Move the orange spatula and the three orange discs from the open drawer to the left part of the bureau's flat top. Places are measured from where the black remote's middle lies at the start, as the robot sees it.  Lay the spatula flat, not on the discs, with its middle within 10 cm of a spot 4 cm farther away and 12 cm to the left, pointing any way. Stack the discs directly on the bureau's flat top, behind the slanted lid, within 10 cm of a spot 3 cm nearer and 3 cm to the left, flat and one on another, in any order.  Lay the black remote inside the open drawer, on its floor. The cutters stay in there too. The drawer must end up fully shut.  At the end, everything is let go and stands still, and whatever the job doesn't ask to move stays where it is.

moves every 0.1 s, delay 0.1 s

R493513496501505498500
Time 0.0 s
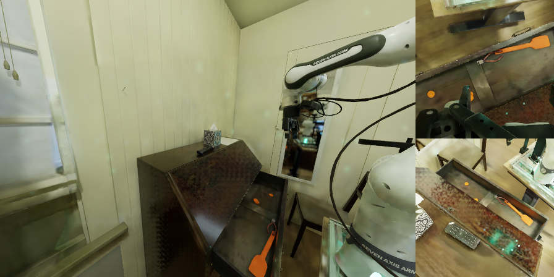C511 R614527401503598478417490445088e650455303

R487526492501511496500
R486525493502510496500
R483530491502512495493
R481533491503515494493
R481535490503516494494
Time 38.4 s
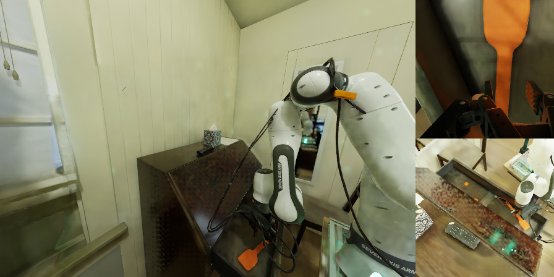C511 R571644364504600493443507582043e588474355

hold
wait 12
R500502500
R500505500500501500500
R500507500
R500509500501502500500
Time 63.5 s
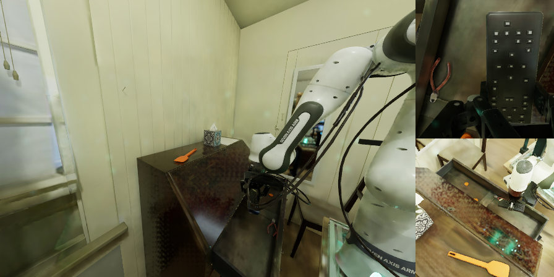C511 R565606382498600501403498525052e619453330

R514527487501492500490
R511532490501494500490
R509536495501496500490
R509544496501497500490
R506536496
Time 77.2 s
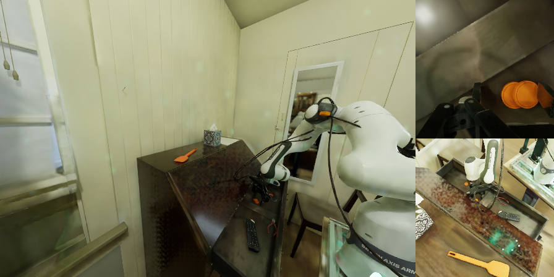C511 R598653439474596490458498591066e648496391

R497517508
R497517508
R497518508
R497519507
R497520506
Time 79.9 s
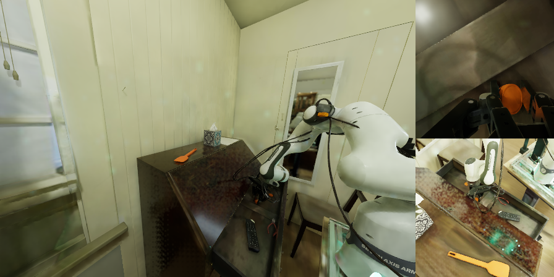C511 R597654439474596491458497591030e647497391

R500502499500500500470
R500502500
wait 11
R500502500500500500514
R500502500500500500506
R500502500500500500506
hold
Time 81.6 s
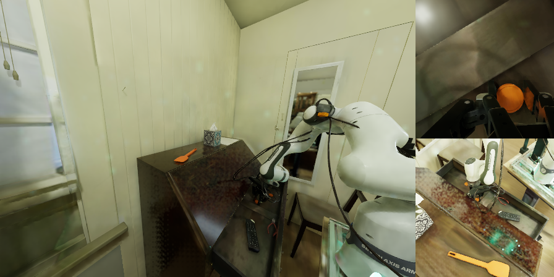C511 R597654439474596491458497591035e647497391

hold
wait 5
R500501501500500500507
R500501501500500500507
R500501501500500500505
hold
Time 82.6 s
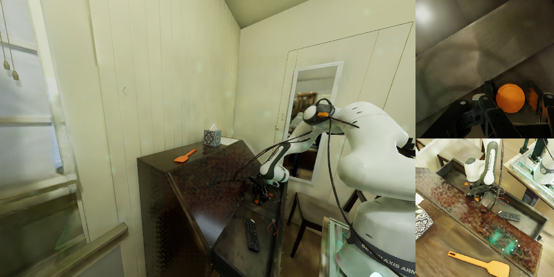C511 R597654439474596490458497591042e647497391

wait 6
R500500501500500500507
R500500501500500500507
R500500501500500500506
R500499502
hold
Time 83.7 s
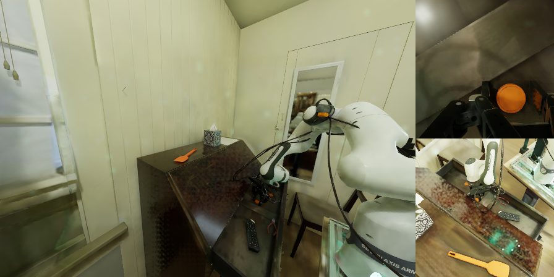C511 R597655439474596491458497591049e647497391

hold
hold
hold
hold
hold
R499499500500500500507
R499499500500500500507
R499499500500500500506
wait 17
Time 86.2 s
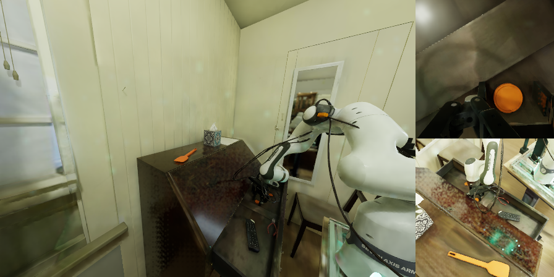C511 R597654440474596491458497591056e647497391

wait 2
R502499499
R503498499
R504498500
R505498500
R505499500
R505500500
R504500500
R504500499
R504500499
R504500499
R504500500
R503500500
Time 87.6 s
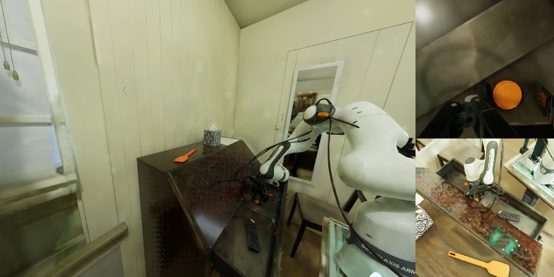C511 R598654440474596491458497591056e647497391

hold
R500500499500499500488
R499500499500499500488
R498500499500500500490
hold
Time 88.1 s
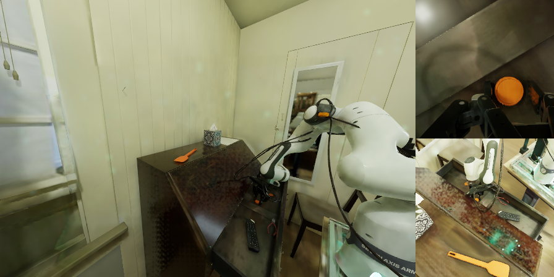C511 R599654440474596490458498591044e647497391

hold
hold
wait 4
R500500501500500500491
R500500501500500500491
R500500501500500500492
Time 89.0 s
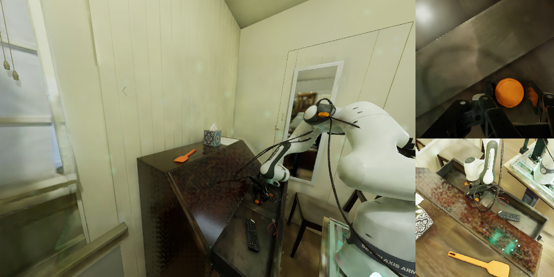C511 R599654440474596490458498591035e647497391

hold
hold
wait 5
R500500501500500500465
R500500501500500500465
R500500500500500500468
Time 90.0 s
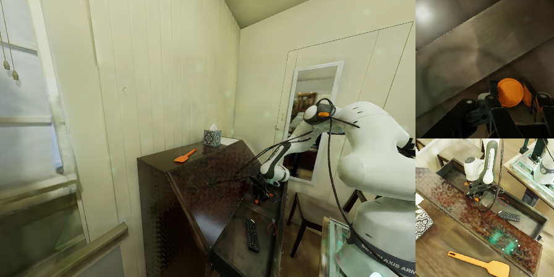C511 R599654440474596490458498591031e647497391

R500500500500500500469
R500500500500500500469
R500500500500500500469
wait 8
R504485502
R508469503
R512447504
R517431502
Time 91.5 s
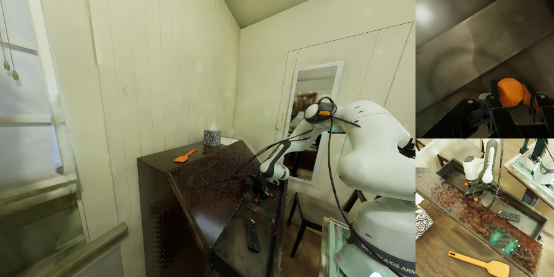C511 R599649442473596491459497591031e648492388

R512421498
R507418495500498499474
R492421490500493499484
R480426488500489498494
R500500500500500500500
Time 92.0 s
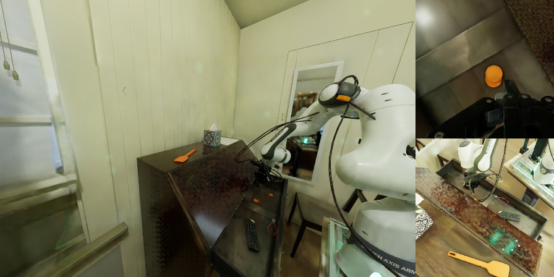C511 R597619444473596490455497589000e648477376

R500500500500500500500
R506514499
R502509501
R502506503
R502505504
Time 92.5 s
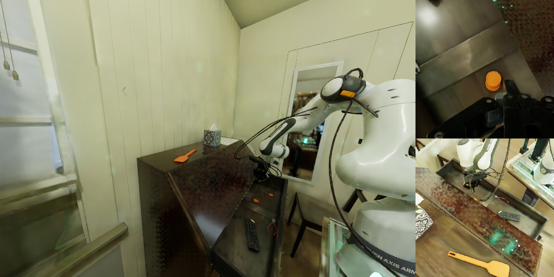C511 R596618443474596489455498589000e645473373

R502505504
R503505503503493500540
R503505502506485499540
R504505501508479498540
R505506500509476497536
R505506499509474496527
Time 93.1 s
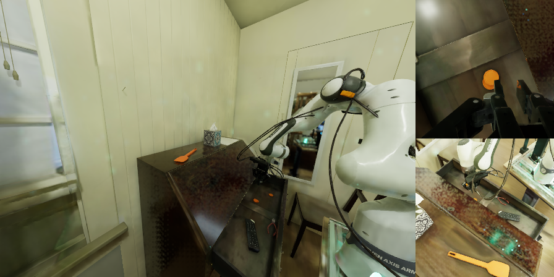C511 R596618444475596489440494580031e645473373

R505506498510474496518
R505505498510474496510
R506505498510473496500
R507505498510473495500
R507504498510473495500
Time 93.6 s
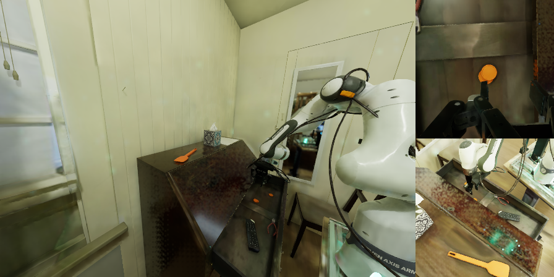C511 R597620443481598492418488555051e645473373

R507504498511473495500
R507503498511473495500
R507503498511473495500
R507502498511473495500
R507502498511473495500
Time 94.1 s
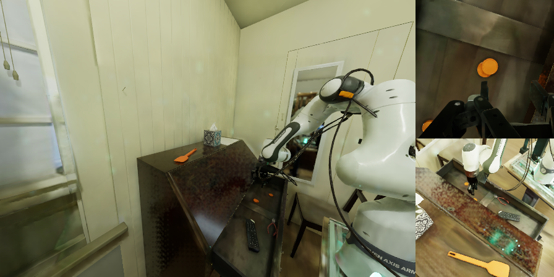C511 R598622442486599498404487524051e644473374

R507501498511473495500
R506501498510473495505
R505501498510473495505
R505502498511473496505
R505502498511473496500
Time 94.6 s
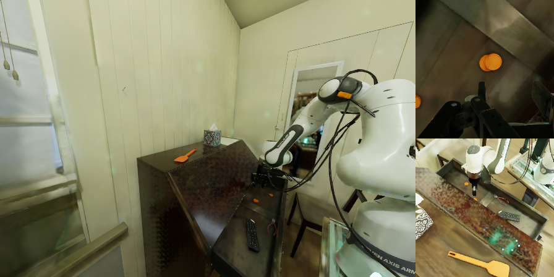C511 R599624442489599504401490490056e643474374

R504503498511473496500
R504502498510473496500
R502515498508480497500
R501527499505488498500
R499535499503493499500
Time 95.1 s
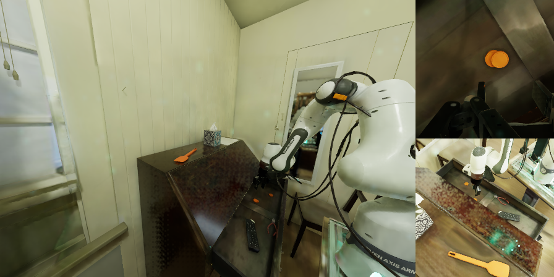C511 R601628442491599512407496463057e641475376

R496536500502497500500
R494533504
R494529506
R494524507
R495521507
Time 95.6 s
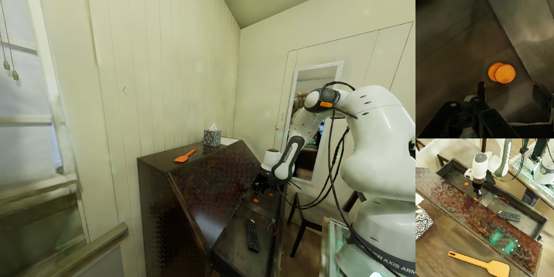C511 R601638441492599512408497461057e636481382

R495517506
R495514505
R495513505
R495513504
R495513504
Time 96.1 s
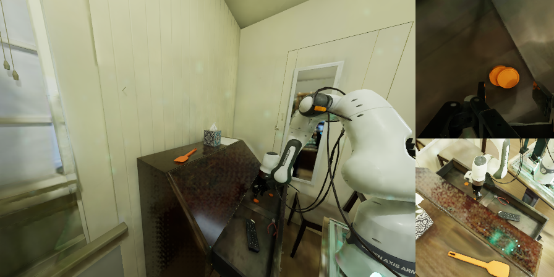C511 R600643442492599512408497461057e634485385

R495512503
R496509503
R496506503
R496504503
R496504502
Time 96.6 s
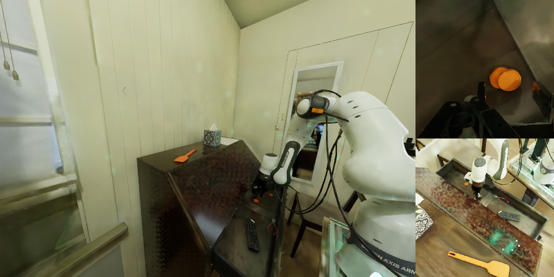C511 R600645442492599512408497461057e633487387

R496504501
R497504501
R498503501
hold
hold
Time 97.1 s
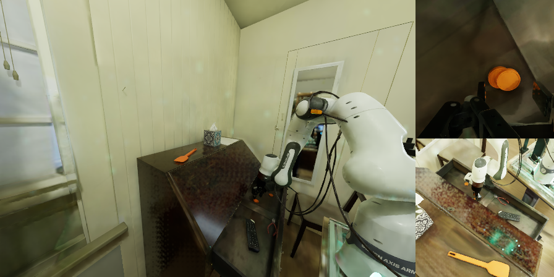C511 R599646443491599513408497460057e633488387

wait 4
R500502500
R500505500
R500506500
R499509501
R498510502
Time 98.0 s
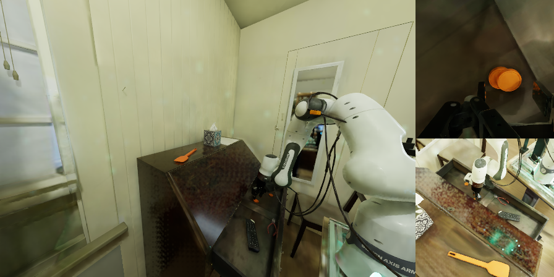C511 R599647443491599513408497460057e632489388

R498510502
R498510502
R499511502
R499509502
R499510502
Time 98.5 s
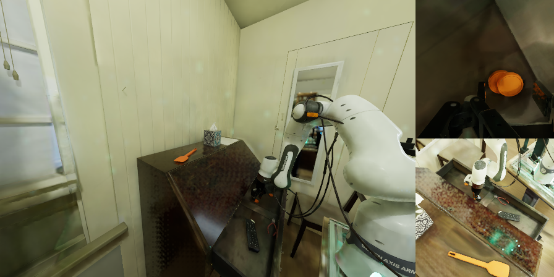C511 R599650443491599513408497460057e630491390

R499510502
R500509502
R500509502
R500510501
R499508501
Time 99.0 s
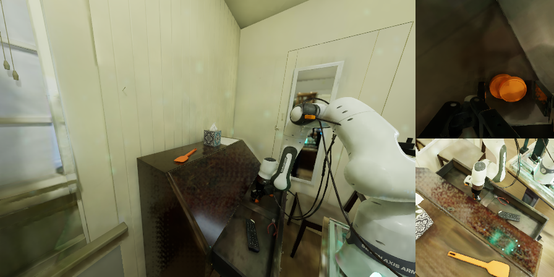C511 R599653444491599513408497460057e629494391

R499507501
R499506501
R500505501
R500506501
R500504501
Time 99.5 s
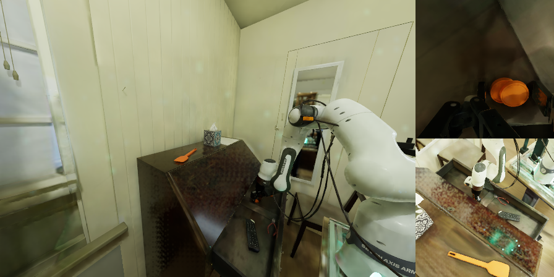C511 R599655444491599513408497460057e628495392

R499503501
R500500500
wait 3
R500499500500500500492
R500499500500500500492
R500499499500500500485
R500500498500500500492
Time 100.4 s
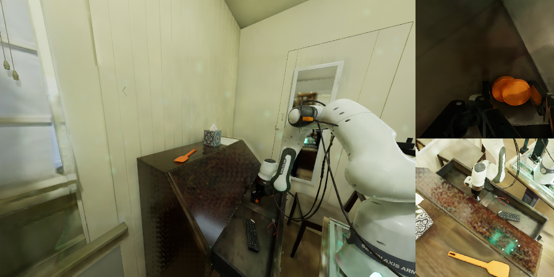C511 R599655444491599514408497460047e628495392

R499500497499500500460
R499501496499500500460
R499501496499500500462
R499501495499500500469
R499501495499500500469
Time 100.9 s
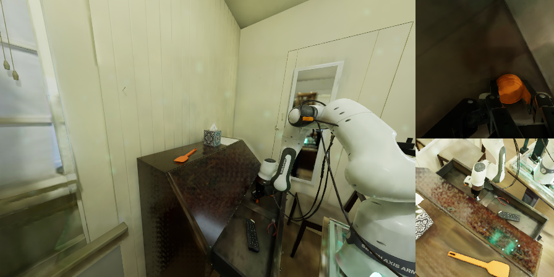C511 R599654445491599514408498460031e629495391

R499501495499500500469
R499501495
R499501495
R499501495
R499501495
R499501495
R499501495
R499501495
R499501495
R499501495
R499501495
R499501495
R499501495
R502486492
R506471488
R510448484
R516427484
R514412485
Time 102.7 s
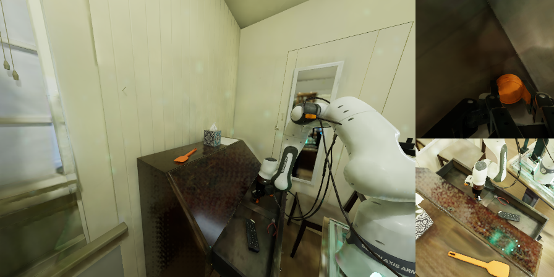C511 R598647442489599513408495461031e632489387

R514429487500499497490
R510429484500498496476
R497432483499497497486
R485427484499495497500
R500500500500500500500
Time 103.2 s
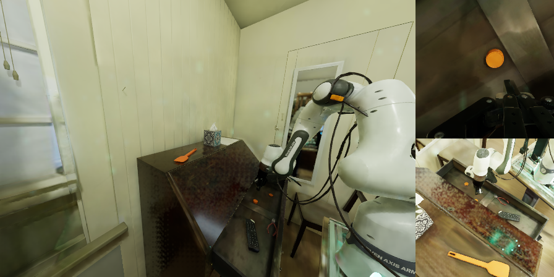C511 R594622439488598513408494460000e640473375

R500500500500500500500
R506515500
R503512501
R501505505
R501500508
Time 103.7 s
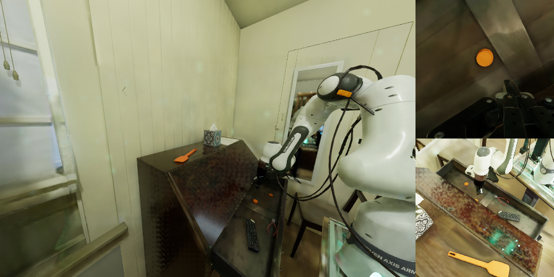C511 R594623437488599511408493461000e639471371

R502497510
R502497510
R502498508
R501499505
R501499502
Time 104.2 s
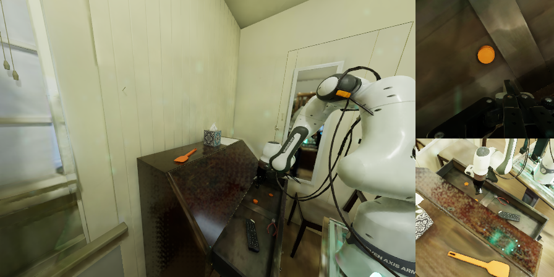C511 R594622439488598513408494461000e640471372

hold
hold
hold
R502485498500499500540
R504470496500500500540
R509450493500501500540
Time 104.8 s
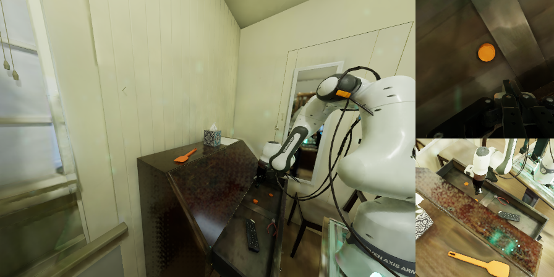C511 R593621440487598514409493460012e640469370

R517436487499502498534
R521465485498502495526
R522500484498503493517
R517531484497504493507
R508532488497504496500
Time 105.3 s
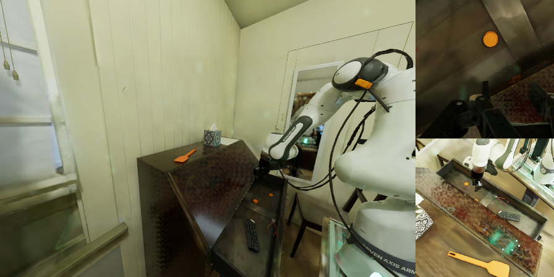C511 R598610440490598515408497461048e641464362

R501537494498504499500
R499540501499504500500
R499546506499505499500
R497537506499505500500
R496540507499504500500
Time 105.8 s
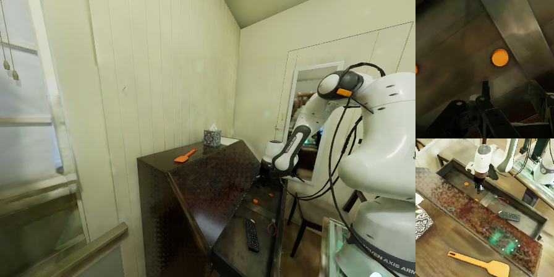C511 R600624438493599514407499463048e637470371

R496539508499503500500
R497539508
R496536507
R496532506
R496527506
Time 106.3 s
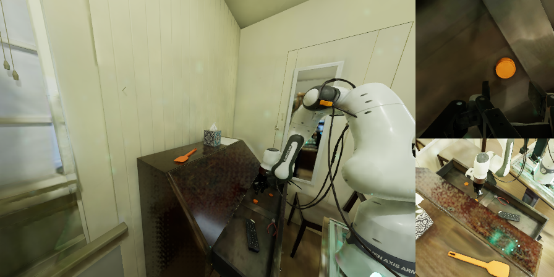C511 R600637440494599513407499464048e632479380

R496522505
R496518505
R497514504
R497511503
R497510503
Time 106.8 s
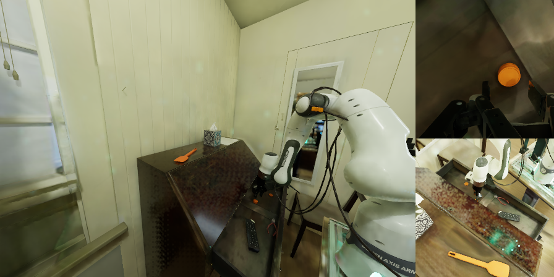C511 R599643441494599513407499463048e629484385

R497510502
R497511502
R497509502
R497507501
R497504501500503501500
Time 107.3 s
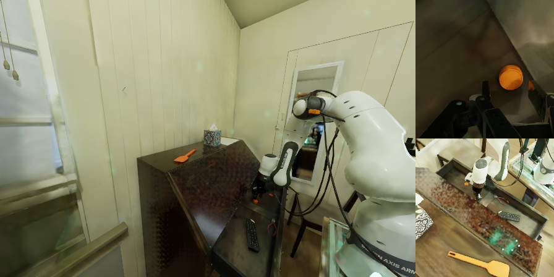C511 R599646442494599513407499463048e628486386

R498503501500503501500
R498502500
R498502500
R498502500
hold
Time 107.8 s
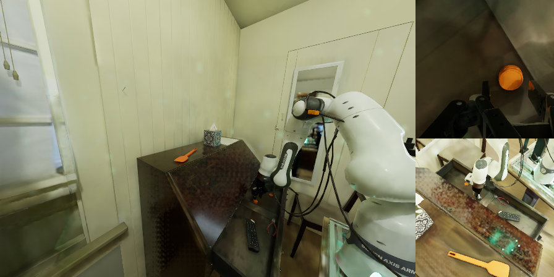C511 R599646442493599513406498465048e628487387

hold
hold
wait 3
R500502500
R499505500
R498507500
